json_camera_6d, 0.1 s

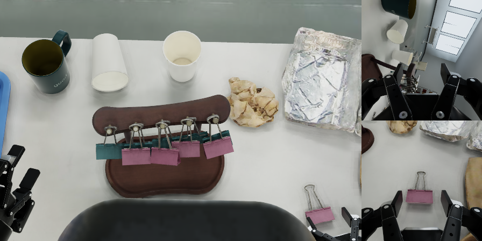R 275 183 1114, -19 -47 86, 97 -24 8, 67. L -255 67 975, 33 -78 53, -15 -60 -79, 67. Camera 1149, 0 -35 -94
{"right": {"position": [0.275, 0.183, 1.114], "rotation": [-0.169, -0.846, -0.506, 0.966, -0.244, 0.084], "gripper": 0.067}, "left": {"position": [-0.255, 0.067, 0.975], "rotation": [-0.931, -0.183, 0.316, -0.150, -0.599, -0.787], "gripper": 0.067}}

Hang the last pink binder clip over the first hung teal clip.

{"right": {"position": [0.275, 0.184, 1.116], "rotation": [-0.157, -0.847, -0.508, 0.969, -0.232, 0.087], "gripper": 0.068}, "left": {"position": [-0.255, 0.067, 0.975], "rotation": [-0.931, -0.182, 0.317, -0.150, -0.599, -0.786], "gripper": 0.068}}
